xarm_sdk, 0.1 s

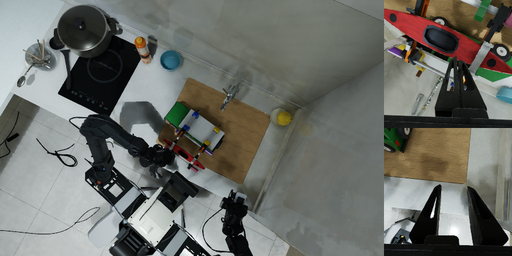R 297 -202 202, 67 25 -70, 34 -94 -1, 30. L 253 125 172, 51 -27 -82, -16 90 -40, 0. Camera 237 8 1458, 12 10 -99, 65 -76 1
right.set_servo_cartesian([296.7, -202.1, 201.7, -178.8, -45.5, 18.8])
right.set_gripper_position(275)
left.set_servo_cartesian([253.4, 125.4, 172.0, -154.0, 24.6, -158.2])
left.set_gripper_position(0)

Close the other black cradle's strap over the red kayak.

right.set_servo_cartesian([296.7, -202.1, 201.8, -178.9, -45.5, 18.8])
right.set_gripper_position(279)
left.set_servo_cartesian([264.3, 106.5, 178.1, -154.0, 16.2, -156.3])
